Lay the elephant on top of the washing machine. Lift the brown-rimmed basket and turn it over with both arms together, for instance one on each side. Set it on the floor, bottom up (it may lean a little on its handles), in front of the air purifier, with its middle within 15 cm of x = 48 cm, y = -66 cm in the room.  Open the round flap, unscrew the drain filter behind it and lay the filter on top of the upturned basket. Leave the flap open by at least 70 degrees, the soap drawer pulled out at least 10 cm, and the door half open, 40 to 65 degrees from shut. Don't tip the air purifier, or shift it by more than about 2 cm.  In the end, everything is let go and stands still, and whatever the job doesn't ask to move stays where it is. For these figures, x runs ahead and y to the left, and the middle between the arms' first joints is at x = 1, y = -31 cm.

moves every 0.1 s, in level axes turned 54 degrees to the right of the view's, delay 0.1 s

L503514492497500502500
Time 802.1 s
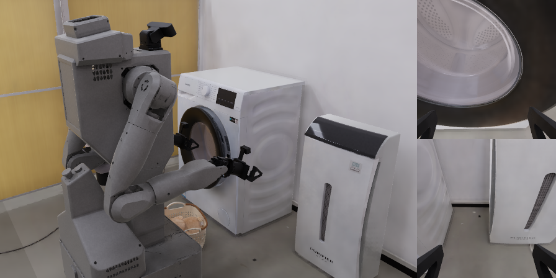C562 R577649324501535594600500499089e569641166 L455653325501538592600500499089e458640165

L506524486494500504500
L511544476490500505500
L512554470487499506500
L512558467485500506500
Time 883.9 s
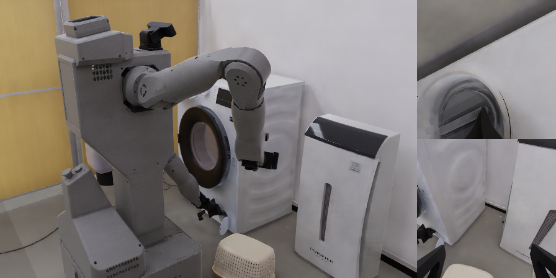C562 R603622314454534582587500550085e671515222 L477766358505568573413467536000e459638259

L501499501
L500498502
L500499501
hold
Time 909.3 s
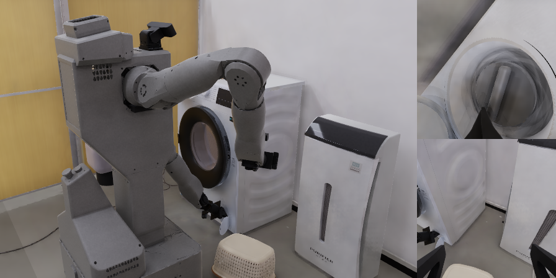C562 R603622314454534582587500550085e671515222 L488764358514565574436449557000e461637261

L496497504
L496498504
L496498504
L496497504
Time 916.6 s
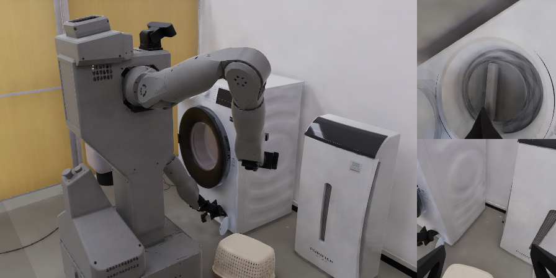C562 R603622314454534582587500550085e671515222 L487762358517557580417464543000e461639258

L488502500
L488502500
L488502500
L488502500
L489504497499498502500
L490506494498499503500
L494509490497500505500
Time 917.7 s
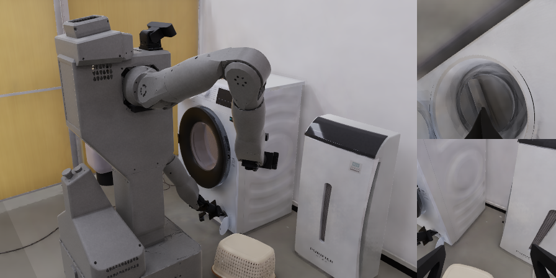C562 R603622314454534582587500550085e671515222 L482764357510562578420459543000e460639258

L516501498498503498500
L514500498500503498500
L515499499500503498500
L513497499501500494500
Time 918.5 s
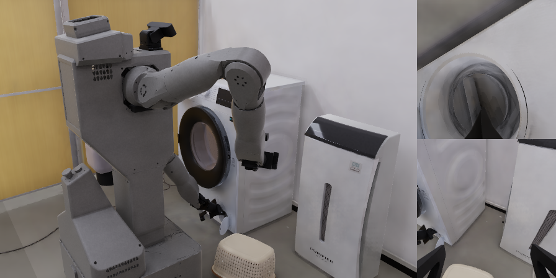C562 R603622314454534582587500550085e671515222 L481763359511561578415465539000e460638258

L506501495500497492500
L506505491499500495500
L507508486499501497500
L508508481497499495500
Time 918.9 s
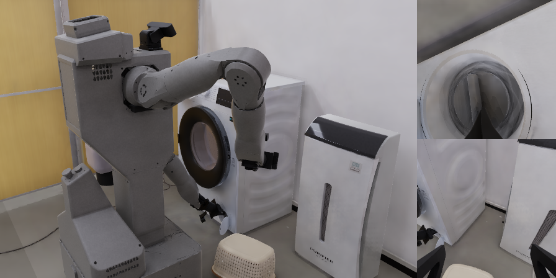C562 R603622314454534582587500550085e671515222 L482763358512560579411472535000e459639258

L508508476495496493500
L507509478493493489514
L506511480492491487508
L507512482491490487512
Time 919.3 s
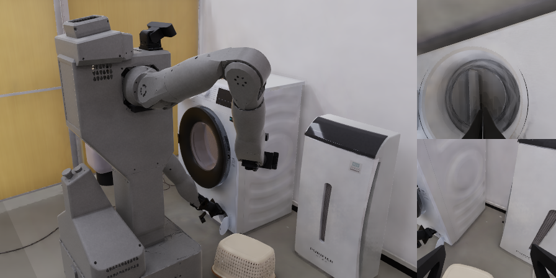C562 R603622314454534582587500550085e671515222 L481762357509561579405482525005e452639257

L509511484491491486506
L511510486493493487510
L512510487494494489506
L513510488495497492505
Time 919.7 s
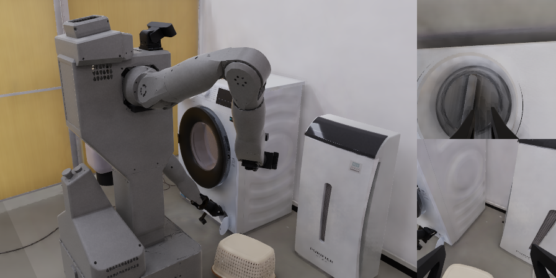C562 R603622314454534582587500550085e671515222 L479763356507566575400499510017e451639256

L514508490496499494500
L515507490497502496500
L515506490498503497500
L514506489498503498500
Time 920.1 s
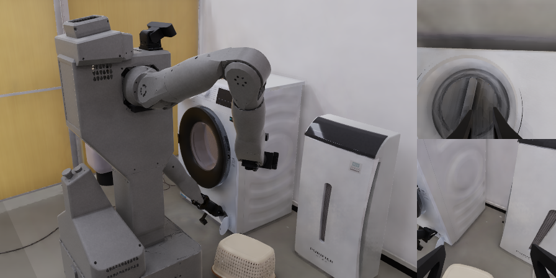C562 R603622314454534582587500550085e671515222 L479764357506568573400504505020e453639256

L514507488498503498500
L514507488498503498500
L515506489498503498500
L512505491499502498500
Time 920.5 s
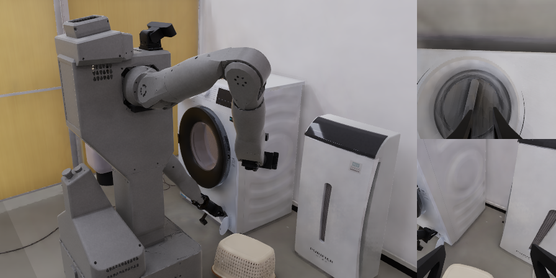C562 R603622314454534582587500550085e671515222 L480764356507568573400505505020e453639256

L506504493
L503502496
hold
hold
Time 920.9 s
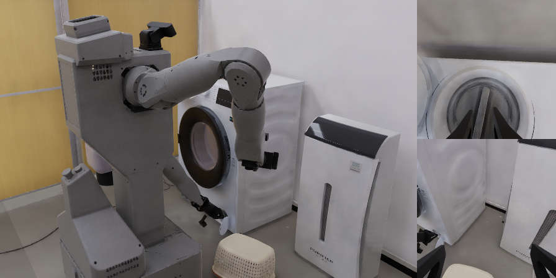C562 R603622314454534582587500550085e671515222 L483766353509569572400506507020e454640255

hold
L502498506
L503497510
L503498512
L504497514
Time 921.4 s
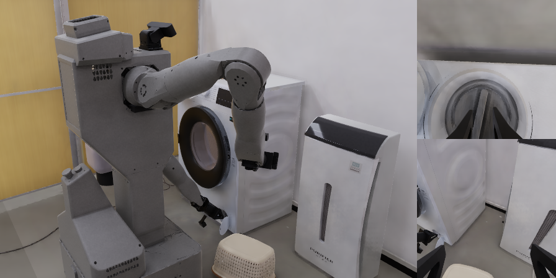C562 R603622314454534582587500550085e671515222 L482766354509569572400506507020e456640256

L504496513500500500495
L503496510500500500495
L502497506500500500492
L499498505500499500495
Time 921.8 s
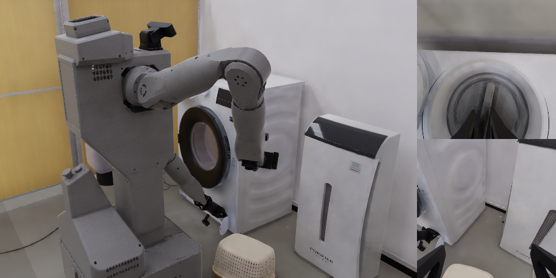C562 R603622314454534582587500550085e671515222 L484765358510569572401506508014e462639258

L499497504500499500493
L498497504
L500497504
L499498504
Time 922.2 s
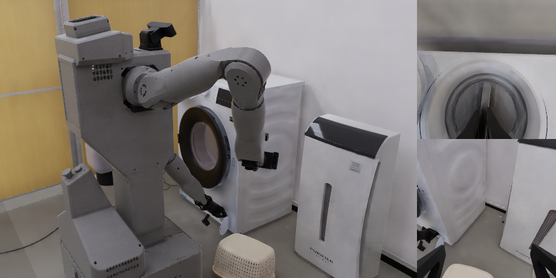C562 R603622314454534582587500550085e671515222 L484765358509570571400506507008e462639258

L500498504
L499498504
L499497504
L499497504
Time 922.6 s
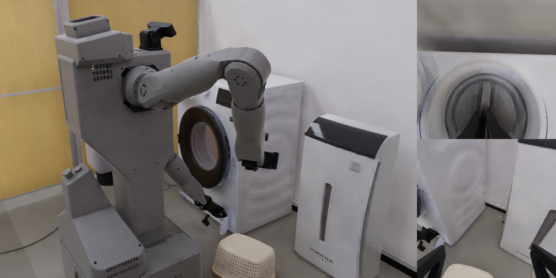C562 R603622314454534582587500550085e671515222 L484765358509569571400506508008e463639258

L500497504
L499498503
L500497504
L499497504
L500497504
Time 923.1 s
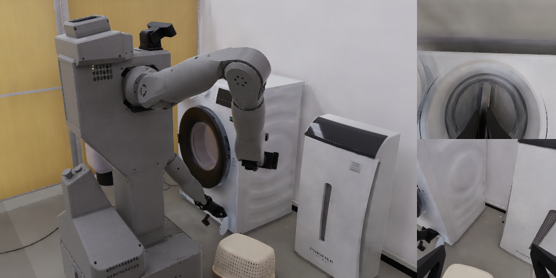C562 R603622314454534582587500550085e671515222 L484765358510570571400506508008e463639258

L500498504
L500498503
L499498503
L500497504
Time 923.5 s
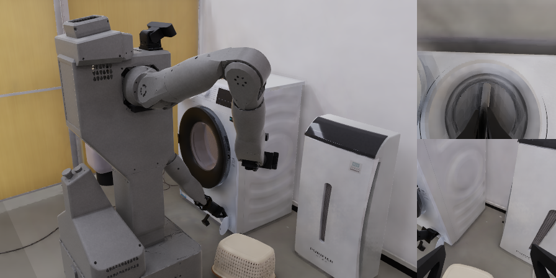C562 R603622314454534582587500550085e671515222 L484766358509569571400506508008e463639258

L499497504
L500497504
L500497504
L500498503
